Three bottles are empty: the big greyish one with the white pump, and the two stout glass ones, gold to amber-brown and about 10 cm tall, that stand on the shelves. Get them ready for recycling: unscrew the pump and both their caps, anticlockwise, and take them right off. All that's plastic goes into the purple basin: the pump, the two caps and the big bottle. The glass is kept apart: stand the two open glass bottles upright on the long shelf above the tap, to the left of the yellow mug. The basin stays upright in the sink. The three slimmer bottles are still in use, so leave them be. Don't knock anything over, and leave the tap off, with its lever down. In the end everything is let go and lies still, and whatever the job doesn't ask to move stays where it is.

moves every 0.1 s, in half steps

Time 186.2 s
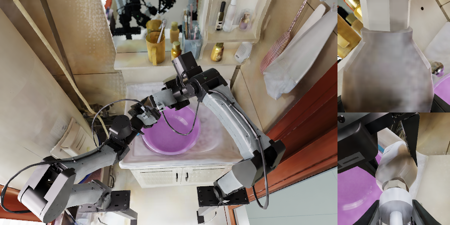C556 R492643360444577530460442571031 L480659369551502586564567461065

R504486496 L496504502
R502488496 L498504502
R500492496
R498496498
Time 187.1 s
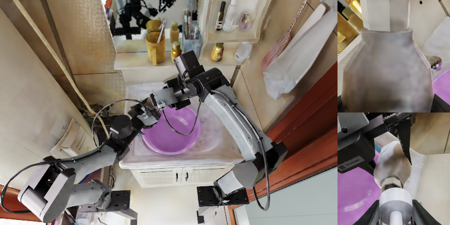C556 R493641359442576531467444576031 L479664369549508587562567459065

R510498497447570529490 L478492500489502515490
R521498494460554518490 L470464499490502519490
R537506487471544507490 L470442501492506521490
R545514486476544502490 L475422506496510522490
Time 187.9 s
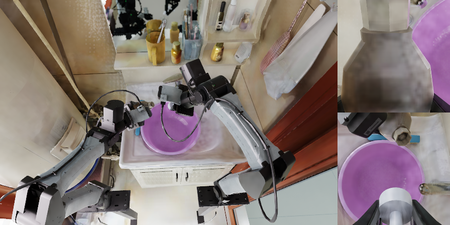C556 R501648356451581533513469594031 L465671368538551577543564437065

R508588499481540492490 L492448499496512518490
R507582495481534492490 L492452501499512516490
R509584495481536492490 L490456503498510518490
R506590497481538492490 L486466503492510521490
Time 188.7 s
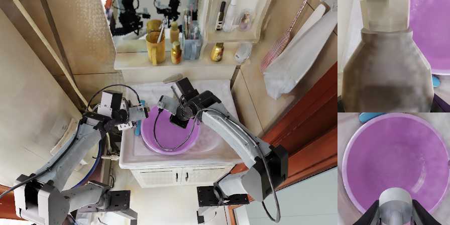C556 R502669354466588532541483590031 L458672363528575560524555420065

R499598494479538488490 L477476510494504522490
R496604496479540488490 L473480506490504525490
R499596494481536488490 L477480506492504521490
R501600492479538488490 L475482510492504523490
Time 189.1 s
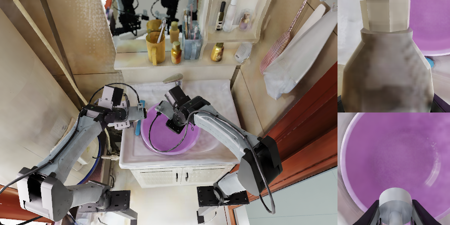C556 R501680354472592529554490583031 L454673362519584551517549414065

R499602492479540488490 L471484505487504527490
R499594490481534488490 L475484506490504523490
R503600488479536488490 L473486508490504525490
R503602490481538488490 L471488505487504527490
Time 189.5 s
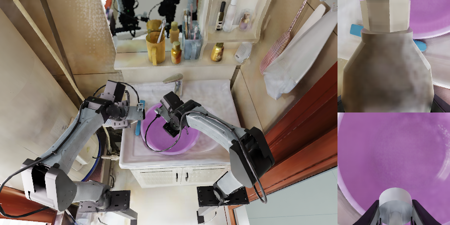C556 R500691354479595524567496574031 L450674360509591541510540409065

R503594488481534488490 L475488506490502523490
R507600487479536486490 L479488508494502518490
R507602491481538486490 L483484506497502514490
R509592491483532486490 L487484507499502512490
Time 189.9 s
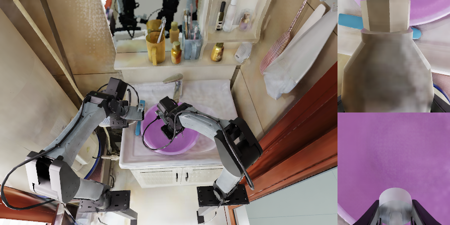C556 R499703354485597518579501562031 L447675359501594535506534406065

R513598485481534486490 L489484509501502508490
R511600489481536486490 L493484509501502506490
R513592487481532486490 L495482508
R515598485479534486490 L495482508
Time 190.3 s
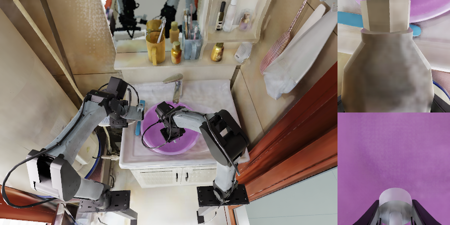C556 R500715353491599510587503549031 L447675360500594534505534406065

R511596491483536488490 L495484508
R511584489485530491490 L497486506
R507582493487526491490 L498492502
R500580500489524493490 L498498502
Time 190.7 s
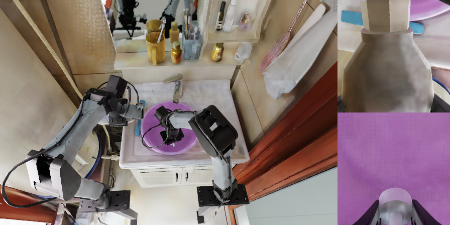C556 R500726353495600504593503537031 L446673360499594535504535406065

R500574502491518493490
R500556504494512495490
R499532506500508496490
R501522506500506496490
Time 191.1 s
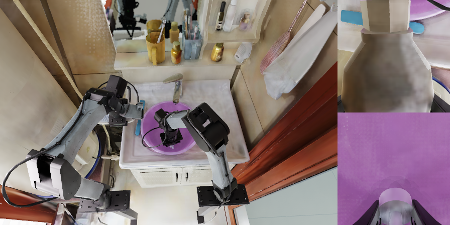C556 R499733353497600502594503533031 L446673361498594535504535406065

R506520503500506496490
R506520501500504496490
R508520499498504496490
R508520497498504496490
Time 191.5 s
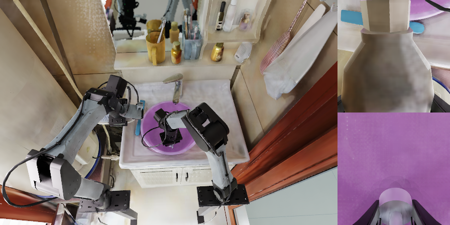C556 R499733354496600502595503532031 L446673361498594535504535406065

R508518497
R506512499
R506506497500502496514
R506504497500500498512
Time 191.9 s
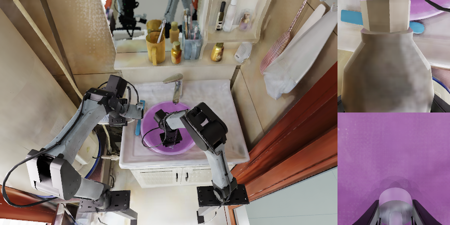C556 R499735354497600501595503530036 L446673361498594535504535406065

R506504499500500498511
R506504497
R506504497
R506504497
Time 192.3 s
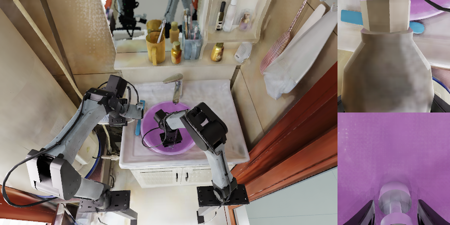C556 R499735354497600502595502530042 L446673361498594535504535406065

R502490502
R495478508
R491448511508500501500
R482418520518502506500
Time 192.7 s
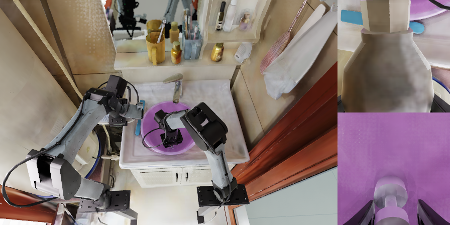C556 R500734353500600500595500530042 L446673361498594535504535406065

R478408524523502508500
R478394516531502511500
R486394499533502509500
R494396479533502507500
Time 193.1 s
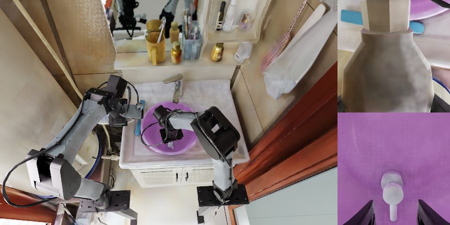C556 R499720355496599515596500528042 L446673361498594535504535406065

R502398476535504507500
R512400475536504505500
R516408475534504505500
R529414491536504505532
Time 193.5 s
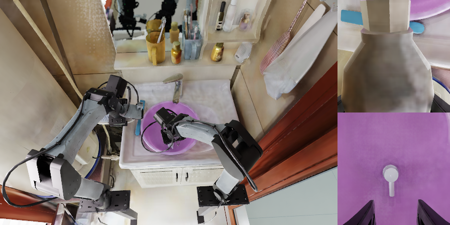C556 R501708351493595530596499527042 L446673361498594535504535406065

R544420502536506505532
R551426511536504505515
R554426521538504505500
R562428528536502503500
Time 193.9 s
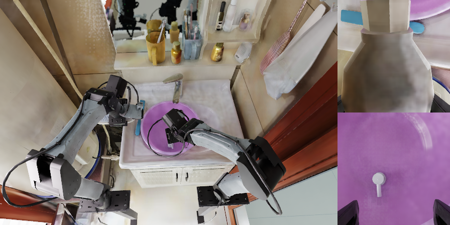C556 R509696352491587548597498522073 L446673361498594535504535406065

R568430528536502501500
R544448520526498500500
R545450518526496500500
R550446521528496501500
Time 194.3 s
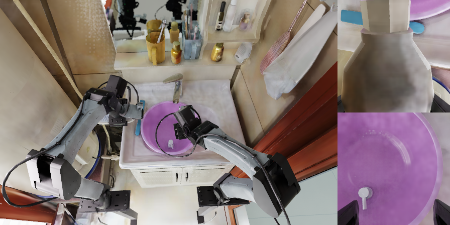C556 R518689356491579561598497519073 L446673361498594535504535406065

R562436522532498501500
R539448514524496500500
R539452512524494500500
R545450516526494500500
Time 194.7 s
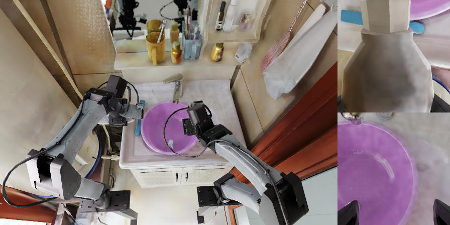C556 R527681360492569572599496515073 L446673361498594535504535406065

R556438519532496503500
R531452511522492500500
R525456514522490500500 L512504499
R528450525526490502500 L522508500
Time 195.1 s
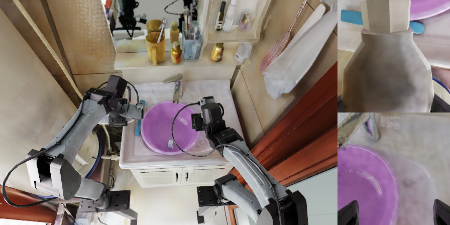C556 R536673365492558581599496512073 L446673361498594535504535406065

R537438530530492503500 L528510501
R527436537532492503500 L552522501
R516438544532490503500 L570530502
R514440549530490501500 L582536502
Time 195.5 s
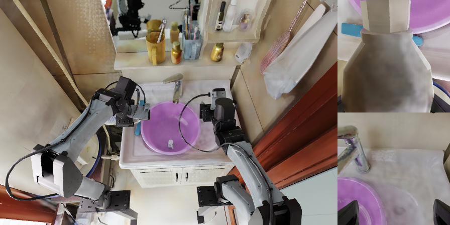C556 R543663373494541591600497508073 L455676361499594535502535406065

R505466531516490499500 L554528499
R503462530518490500500 L552528499500492502490
R506442541526492502500 L558528501504492502490
R513432551530494503500 L578534503504496502490
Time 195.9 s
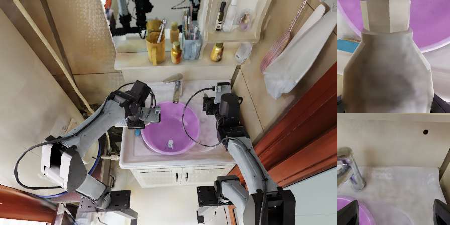C556 R547658380494531595600498507073 L465680361499594534502534406065

R505446537522494502500 L560526502
R504432541524494502500 L558524501502494502490
R508416547532494501500 L564524504504492500490
R515406558536496503500 L580528505504494500490
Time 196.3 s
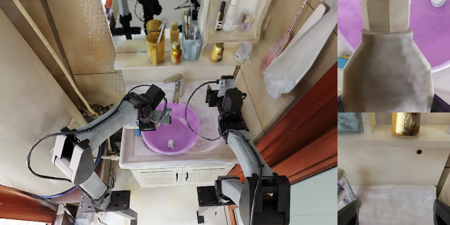C556 R550652388495519598600499506073 L476685361499594534502534406065

R506428539526496502500 L560526502
R503436536524494502500 L554524501502494502490
R501436536526496502500 L550520503504494502490
R502436540524496502500 L552520501504496502490
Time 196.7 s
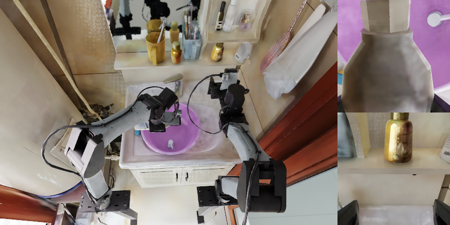C556 R552647394495508600600499505073 L484688361499594534503534406065

R501444534520496502500 L546520498
R502446526520496504500 L536516499
R498448520518496504500 L530512501506498503490
R496454518516496503500 L524510500506498503490
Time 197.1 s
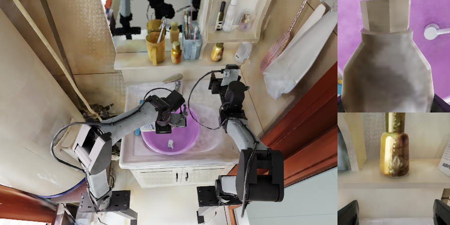C556 R554645399496501600600499504073 L491691361499594534504534406065

R495454516514496501500 L522510500
R495456516514496501500 L522510500
R495456516514496501500 L522510500
R495456516514496501500 L522510500
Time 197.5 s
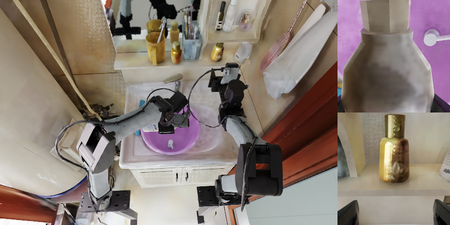C556 R554644402496498600600500504073 L493692361498594534504534406065

R495458514514496501500 L518508500
R495460510512496501500 L512506499
R493462505510496501500 L508506499
R494460501510496501500 L506504499
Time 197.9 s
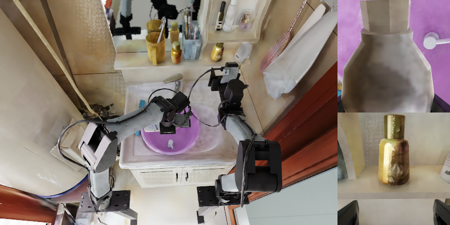C556 R554644403496497600600500504073 L495692361498594534504534406065

R494458501510496501500 L506504499
R494458501510496501500 L506504499
R494458501510496501500 L506504499
R494466501508496501500
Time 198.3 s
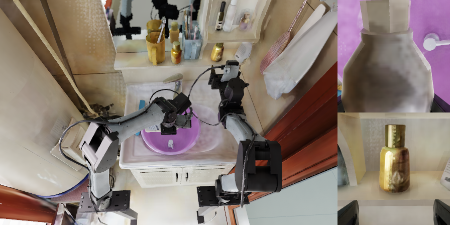C556 R554641403495495600600500505073 L495693361497594535504535406065

R496478500506498501500
R496488498
R498492498
R498494498
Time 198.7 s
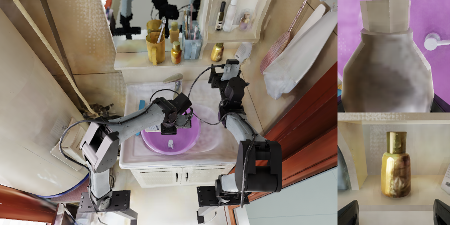C556 R553639404495493600600500505073 L495693361497593536504536407065

R498494498
R498494498
R498494498
R498494498
R498496498
R500496498
R500496498
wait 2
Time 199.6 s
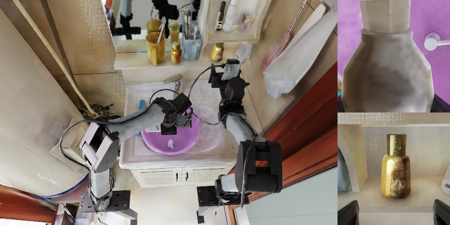C556 R553639403495492600600500505073 L495693361497593536504536407065

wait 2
R501504516 L504514504
R499506530 L507528509
R499512558 L512554517
R499530578492500501500 L512574519
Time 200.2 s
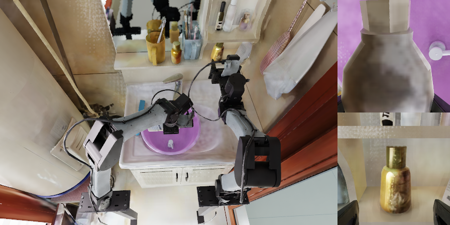C556 R553636408495489599600500505073 L499697364499593538505538408065

R499536580492500501500 L508580517493500505490
R495530572492500501500 L499586516493500505490
R494526568494498499500 L496586520496500504490
R494524566 L494588522496500504490
